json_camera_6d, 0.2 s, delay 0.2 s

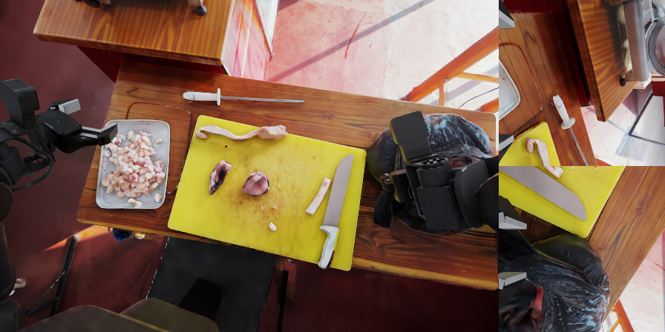R 345 24 537, 33 -7 94, 90 -27 -34, 50. L -350 -126 569, 43 -54 72, 85 52 -12, 107. Camera 734, 0 -19 -98
{"right": {"position": [0.345, 0.024, 0.537], "rotation": [-0.283, -0.959, 0.022, 0.901, -0.274, -0.336], "gripper": 0.050}, "left": {"position": [-0.350, -0.126, 0.569], "rotation": [0.310, -0.660, -0.684, 0.846, 0.520, -0.118], "gripper": 0.107}}

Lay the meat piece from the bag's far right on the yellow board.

{"right": {"position": [0.390, 0.031, 0.528], "rotation": [-0.229, -0.973, 0.024, 0.895, -0.220, -0.389], "gripper": 0.050}, "left": {"position": [-0.350, -0.126, 0.569], "rotation": [0.310, -0.660, -0.684, 0.846, 0.520, -0.118], "gripper": 0.107}}
